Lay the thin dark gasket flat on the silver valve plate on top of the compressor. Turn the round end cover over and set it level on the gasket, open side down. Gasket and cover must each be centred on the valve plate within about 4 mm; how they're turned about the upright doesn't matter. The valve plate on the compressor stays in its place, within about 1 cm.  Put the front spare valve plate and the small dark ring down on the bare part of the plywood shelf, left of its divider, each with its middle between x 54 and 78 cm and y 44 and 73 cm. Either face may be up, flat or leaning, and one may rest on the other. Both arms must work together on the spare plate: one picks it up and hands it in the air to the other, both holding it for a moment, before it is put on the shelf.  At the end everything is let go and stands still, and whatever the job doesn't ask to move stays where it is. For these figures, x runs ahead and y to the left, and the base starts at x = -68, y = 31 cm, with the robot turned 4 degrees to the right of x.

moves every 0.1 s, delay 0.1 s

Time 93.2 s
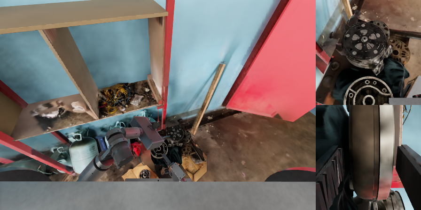C550 R506719326443501582499400500040e607667235 L506660341562567542556500417096e414661267 E500550

hold
hold
R500500500500500500460
R500500500500500500460
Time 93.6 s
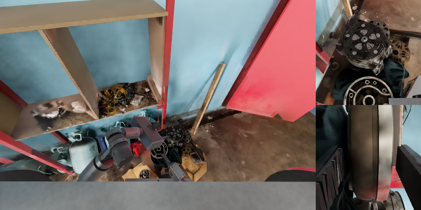C550 R506719326443501582499400500035e606667235 L506660341562567542556500417096e414661267 E500550

R500501500500500500470
R500501500500500500470
R500500500500500500470
hold
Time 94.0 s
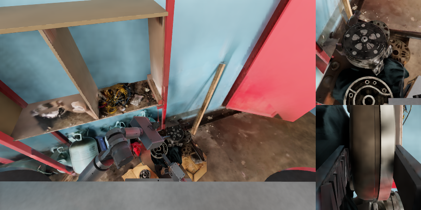C550 R506719326443501582499400500031e606667235 L506660341562567542556500417096e414661267 E500550

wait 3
R501480501
R502459501
R512456507501502500490
R520461515501504500490
R524464519500504501490
